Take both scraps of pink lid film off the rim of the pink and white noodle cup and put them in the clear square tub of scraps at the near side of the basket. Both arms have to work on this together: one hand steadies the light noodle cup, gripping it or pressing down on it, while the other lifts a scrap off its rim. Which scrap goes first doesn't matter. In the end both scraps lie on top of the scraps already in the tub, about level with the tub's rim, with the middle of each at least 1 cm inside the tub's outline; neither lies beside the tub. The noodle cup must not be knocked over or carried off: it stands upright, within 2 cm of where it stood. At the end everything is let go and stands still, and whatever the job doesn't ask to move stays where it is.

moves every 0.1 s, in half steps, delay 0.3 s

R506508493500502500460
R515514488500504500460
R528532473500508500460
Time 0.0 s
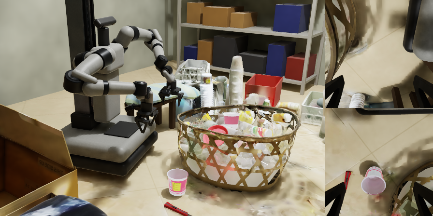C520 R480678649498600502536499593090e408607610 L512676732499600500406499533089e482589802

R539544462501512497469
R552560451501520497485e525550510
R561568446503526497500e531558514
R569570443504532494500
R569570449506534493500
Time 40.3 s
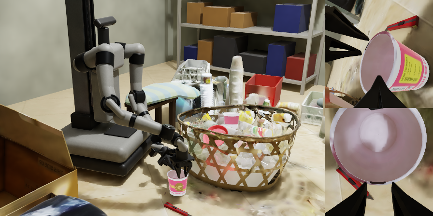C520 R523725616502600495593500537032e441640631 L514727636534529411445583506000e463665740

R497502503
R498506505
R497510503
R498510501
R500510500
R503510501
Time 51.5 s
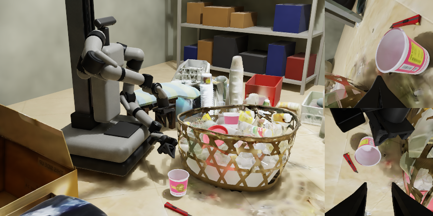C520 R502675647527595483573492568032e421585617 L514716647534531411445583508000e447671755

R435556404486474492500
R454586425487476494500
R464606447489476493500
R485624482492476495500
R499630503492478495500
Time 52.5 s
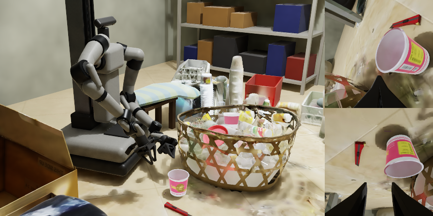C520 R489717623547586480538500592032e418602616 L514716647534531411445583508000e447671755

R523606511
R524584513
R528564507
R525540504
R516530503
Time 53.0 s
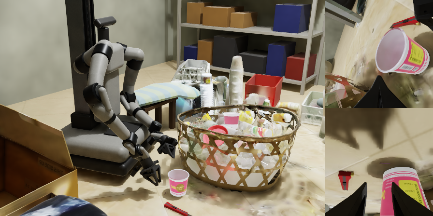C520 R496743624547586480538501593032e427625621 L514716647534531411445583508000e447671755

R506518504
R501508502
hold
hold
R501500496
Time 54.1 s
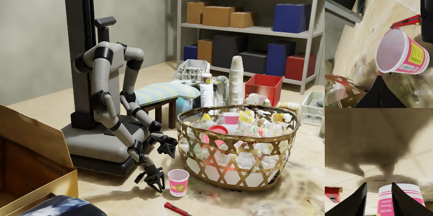C520 R500749624548586481537500593032e431632626 L514716647534531411445583508000e447671755

R510502498
R510502498
R510504498
R508504497
R509504501
R507504502
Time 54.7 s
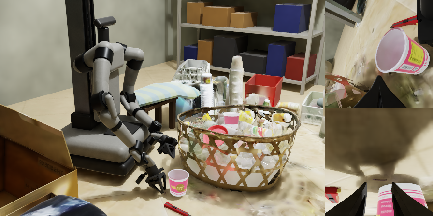C520 R503750623548586480537500593032e432633626 L514716647534531411445583508000e447671755

R508504499
R504504501
R504504501
R503504501
hold
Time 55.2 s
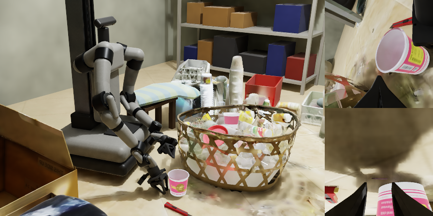C520 R504750622548586480537500593032e434634627 L514716647534531411445583508000e447671755

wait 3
R499502503
R497504503
R497504503
R498504501
hold
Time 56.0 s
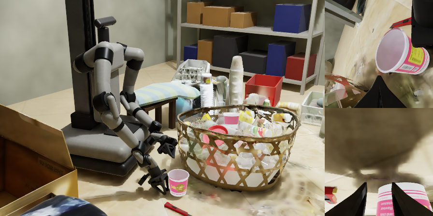C520 R505751623548586481537500593032e434635628 L514716647534531411445583508000e447671755

hold
R502500499
hold
R502502499
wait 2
R500502500
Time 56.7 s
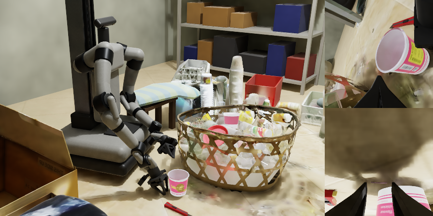C520 R504752623547586481537500593032e434635628 L514716647534531411445583508000e447671755

hold
hold
hold
hold
R498498501
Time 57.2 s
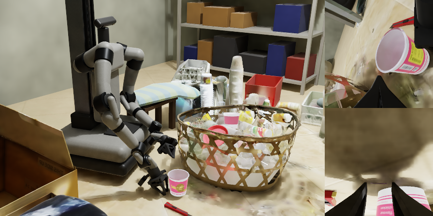C520 R505752623548586481537500593032e434635628 L514716647534531411445583508000e447671755

R498496501
hold
hold
R499498496
R499498496
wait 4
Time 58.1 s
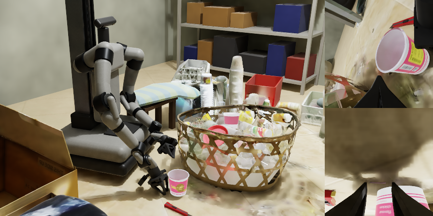C520 R504752623548586481537500593032e434635628 L514716647534531411445583508000e447671755

R501500497
R503502497
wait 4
R498502501500500500486
R498500501500500500486
R500500500500500500493
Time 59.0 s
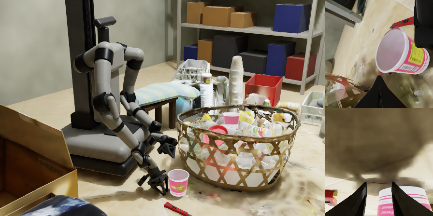C520 R504752623547586481537501593029e434635628 L514716647534531411445583508000e447671755

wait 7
R496496501
R494490500
R482478502
R466470500
R473480495
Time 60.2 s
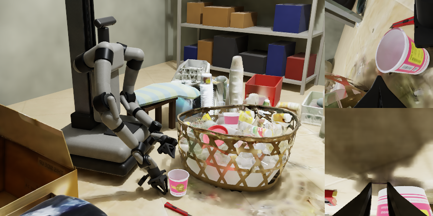C520 R504750624548586481537500593020e433634627 L514716647534531411445583508000e447671755

R490492489
R499498492
R503498497
R501498497
hold
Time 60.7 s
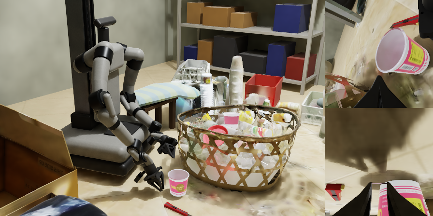C520 R500748624548586481537500593020e430631624 L514716647534531411445583508000e447671755

hold
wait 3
R494486500
R489472500
R478444499
R470426494
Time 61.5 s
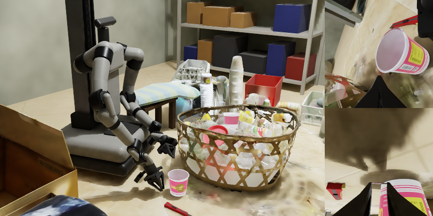C520 R500746624548586481537500593020e428627622 L514716647534531411445583508000e447671755

R467396491
R467378485
R472366482500506500500
R473368478503512503500
R479370482507518506500
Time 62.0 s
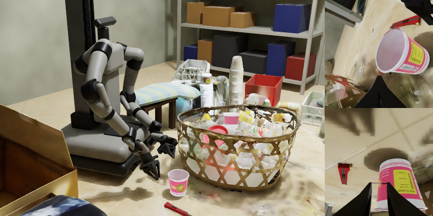C520 R494726626548586482537499593020e421612617 L514716647534531411445583508000e447671755

R481370483507520508500
R491374499507524508500
R502376512510526509500
R522396543512528510500
R544408563512528509500
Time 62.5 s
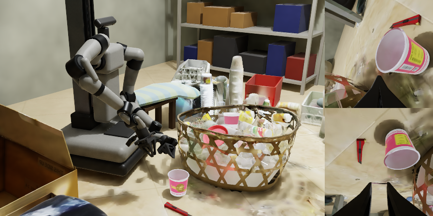C520 R489694623540589479552496585020e411589615 L514716647534531411445583508000e447671755

R558440588514530508500e538516493
R565464602514530508500e564540487
R564492611517530511500
R562504616519528512500
R566506616519528512500
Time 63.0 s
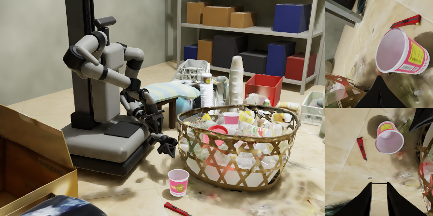C520 R500673637528594479575493566020e414584616 L514716647534531411445583508000e447671755

R571502608517530511500
R569502613515530512500
R568502616516528509500
R570500617516526509500
R570502617514526510500
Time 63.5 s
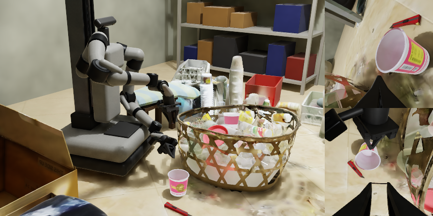C520 R517674666511599487592495538020e440600622 L514716647534531411445583508000e447671755

R571502619514524508500
R573500623513520506500
R571508619510518505500e584510608
R571516619510514505500e575502617
R566522606506506500500
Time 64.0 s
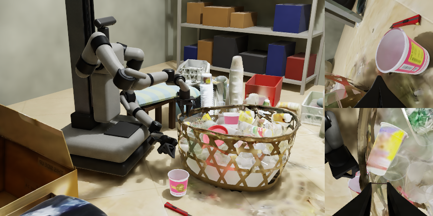C520 R533675689502600496599499517020e460610638 L514716647534531411445583508000e447671755

R554534600
R538546574
R526548554
R515538535e511504547
R509530520e507500531
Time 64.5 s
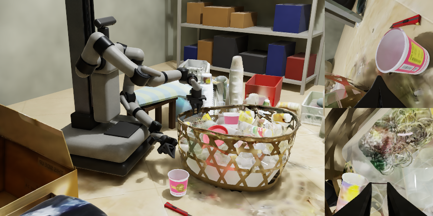C520 R547682711499600500600501509020e474613662 L514716647534531411445583508000e447671755

R508510510
R503502509
R504500505
R503502503
R503502503
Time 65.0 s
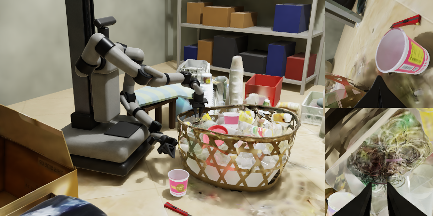C520 R549688715499600501600501509020e476614670 L514716647534531411445583508000e447671755

hold
hold
hold
hold
hold
hold
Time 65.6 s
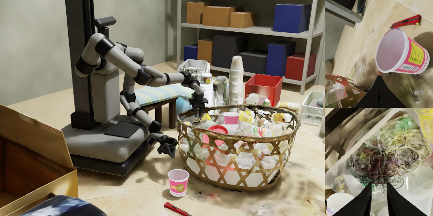C520 R549688716500600501600500510020e476614670 L514716647534531411445583508000e447671755

R500500500500500500514
R500500500500500500514
R500500500500500500509
hold
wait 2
R500490500
